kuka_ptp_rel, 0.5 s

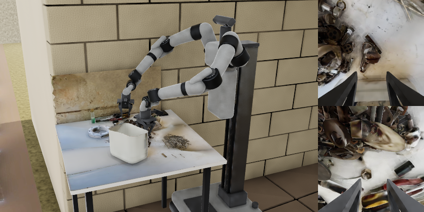R joints -62 42 -81 -72 17 30 -43, 474 -291 58, 7 1 -100, 95 -30 7, 37. L joints -52 30 -63 -80 -36 -27 -68, 462 57 83, -1 -6 -100, -36 93 -5, 42. Camera 986 1619 832, -34 -88 -34, -93 36 0

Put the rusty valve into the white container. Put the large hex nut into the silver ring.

R: PTP_REL {A1 -0.64, A2 0.37, A3 -1.16, A4 -0.18, A5 -1.07, A6 -1.16, A7 -2.23}
R: GRIP(37.7)
L: PTP_REL {A1 -0.05, A2 -3.10, A3 0.16, A4 4.38, A5 -6.38, A6 -9.02, A7 1.95}
L: GRIP(43.8)
